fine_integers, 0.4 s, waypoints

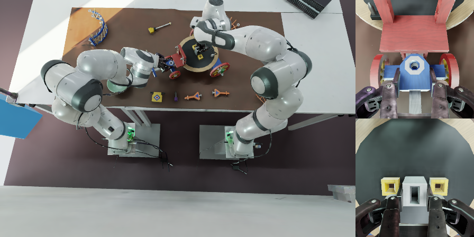R 501 -98 132, -6 12 -99, 90 43 0, 33. L 414 87 89, 29 -64 -71, -91 -42 1, 41. Camera -219 11 1142, 25 1 -97, 3 -100 0
50053,-9778,13158,-16207,-25555,-1097,3342,41401,8655,8933,21721,-13902,8836,4088

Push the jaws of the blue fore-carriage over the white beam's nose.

50002,-9711,12177,-16173,-25587,-1106,38,41536,8366,7991,21666,-14054,8865,112
